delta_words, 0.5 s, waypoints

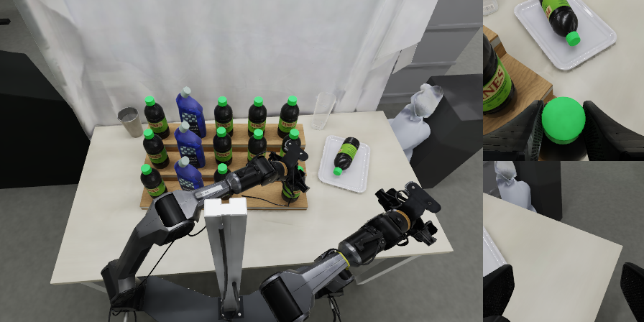R 456 677 298, 71 54 46, 54 1 -84, 86. L 189 765 473, 59 69 43, 59 0 -81, 30. Camera 976, 0 83 56, 100 0 0

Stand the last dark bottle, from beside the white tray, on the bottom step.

R right 0 tipaway 0 open 1 L left 2 up 35 near 1 tipaway 3 cw 24 tipright 4 close 29
